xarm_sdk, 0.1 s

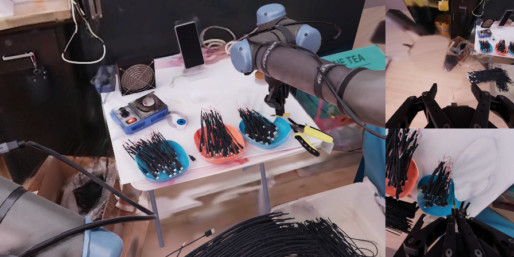R 738 -427 74, -18 -10 -98, 48 -88 0, 5. L 369 365 418, 46 -1 -89, 1 -100 2, 87. Camera -90 302 998, 65 -34 -68, -47 -88 0
right.set_servo_cartesian([738.1, -427.1, 73.8, -180.0, 12.1, 28.6])
right.set_gripper_position(51)
left.set_servo_cartesian([368.6, 365.5, 417.5, 178.9, -27.4, 1.2])
left.set_gripper_position(846)

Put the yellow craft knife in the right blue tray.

right.set_servo_cartesian([738.7, -427.4, 73.6, -180.0, 12.0, 28.6])
right.set_gripper_position(0)
